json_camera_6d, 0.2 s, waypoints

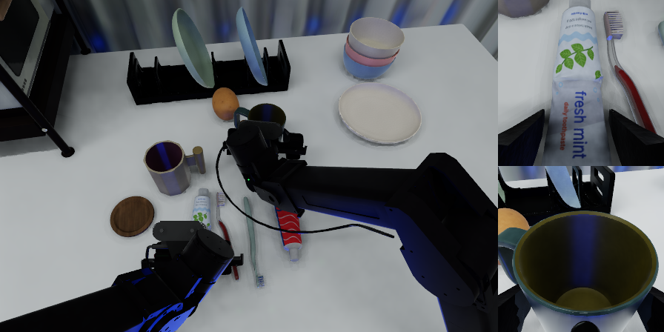R 38 -78 696, 8 -56 83, 100 8 -4, 81. L -97 155 596, -1 -12 99, 100 -2 0, 55. Camera 598, 0 -54 -84
{"right": {"position": [0.038, -0.078, 0.696], "rotation": [0.045, -0.826, -0.562, 0.996, 0.083, -0.043], "gripper": 0.081}, "left": {"position": [-0.097, 0.155, 0.596], "rotation": [-0.019, -0.992, -0.125, 1.000, -0.020, 0.005], "gripper": 0.055}}

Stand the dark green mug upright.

{"right": {"position": [0.038, -0.079, 0.696], "rotation": [0.039, -0.826, -0.562, 0.996, 0.080, -0.049], "gripper": 0.088}, "left": {"position": [-0.097, 0.155, 0.596], "rotation": [-0.019, -0.992, -0.125, 1.000, -0.020, 0.005], "gripper": 0.013}}
